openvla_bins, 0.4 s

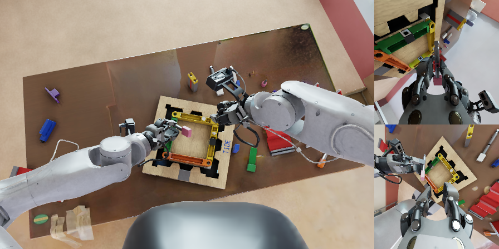R 86 -27 796, -54 5 84, 73 -47 49, 28. L -47 3 889, 54 -35 76, 7 -89 -45, 11. Camera 1005, 0 -28 -96

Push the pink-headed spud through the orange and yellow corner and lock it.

128 128 128 128 128 128 58 151 116 124 125 144 102 0
